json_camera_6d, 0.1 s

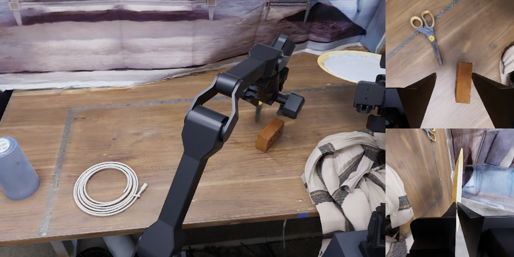R 457 -104 874, 10 -31 95, 5 -95 -31, 1. L 215 -57 1012, 20 41 89, 84 39 -37, 64. Camera 768, 0 -72 -70
{"right": {"position": [0.457, -0.104, 0.874], "rotation": [-0.994, -0.079, 0.076, 0.051, -0.948, -0.315], "gripper": 0.001}, "left": {"position": [0.215, -0.057, 1.012], "rotation": [0.502, -0.824, 0.262, 0.841, 0.393, -0.373], "gripper": 0.064}}

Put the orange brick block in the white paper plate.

{"right": {"position": [0.457, -0.104, 0.874], "rotation": [-0.994, -0.079, 0.076, 0.051, -0.948, -0.315], "gripper": 0.000}, "left": {"position": [0.233, -0.017, 1.002], "rotation": [0.583, -0.756, 0.299, 0.788, 0.434, -0.437], "gripper": 0.064}}
